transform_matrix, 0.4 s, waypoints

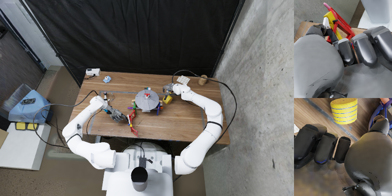R 642 -152 156, -18 -13 -98, -98 -9 19, 77, tips -84 -120 230, -80 -211 230, -31 -138 134, -12 -143 127, 7 -146 125. L 381 168 163, -63 -78 0, 0 -1 -100, 12, tips -48 159 217, -49 180 218, -18 147 127, 0 153 117, 17 159 112. Camera -125 -11 1378, 51 2 -86, 5 -100 1
right matrix: 0.108 -0.978 -0.179 0.642 -0.988 -0.086 -0.126 -0.152 0.108 0.191 -0.976 0.156; gripper: 0.077; thumb: -0.084 -0.120 0.230; index: -0.080 -0.211 0.230; middle: -0.031 -0.138 0.134; ring: -0.012 -0.143 0.127; little: 0.007 -0.146 0.125
left matrix: -0.778 0.003 -0.629 0.381 0.629 -0.007 -0.778 0.168 -0.006 -1.000 0.004 0.163; gripper: 0.012; thumb: -0.048 0.159 0.217; index: -0.049 0.180 0.218; middle: -0.018 0.147 0.127; ring: 0.000 0.153 0.117; little: 0.017 0.159 0.112

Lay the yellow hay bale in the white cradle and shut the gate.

right matrix: 0.345 -0.931 0.116 0.646 -0.867 -0.364 -0.339 -0.158 0.358 0.017 -0.934 0.156; gripper: 0.080; thumb: -0.084 -0.121 0.230; index: -0.079 -0.211 0.230
left matrix: -0.777 0.002 -0.629 0.381 0.629 -0.006 -0.777 0.168 -0.005 -1.000 0.004 0.163; gripper: 0.008
